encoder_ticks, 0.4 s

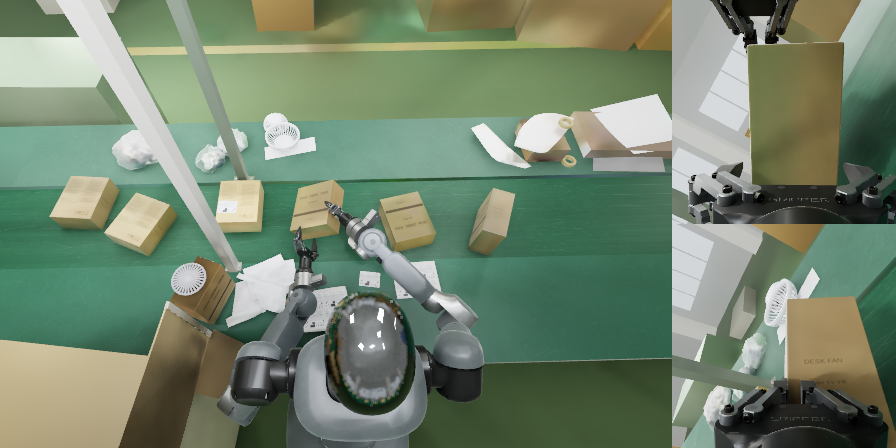R joints -35 72 -17 92 104 -2 35, 647 68 186, 78 51 -37, -9 -50 -86, 12. L joints 77 -71 -6 -99 42 23 -15, 562 149 107, 100 -4 -9, -10 -48 -87, 102. Camera -96 50 1336, 49 -1 -87, -3 -100 0
1646,2868,1852,3098,3230,2028,2443,12,2924,1239,1984,916,2527,2305,1873,102

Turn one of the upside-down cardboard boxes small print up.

1646,2868,1852,3098,3230,2028,2443,0,2887,1230,1983,952,2522,2299,1884,102
